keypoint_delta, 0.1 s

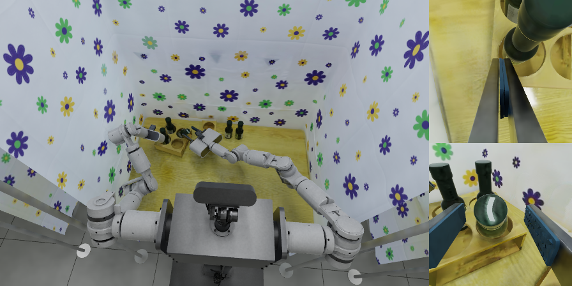R -138 1166 762, -71 27 65, 68 1 74, 60. L -318 1186 736, 12 90 42, 96 1 -28, 0. Camera 1298, 0 86 51, 100 0 0

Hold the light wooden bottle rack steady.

R499503499497500496502499503 L499502499500500502500500502
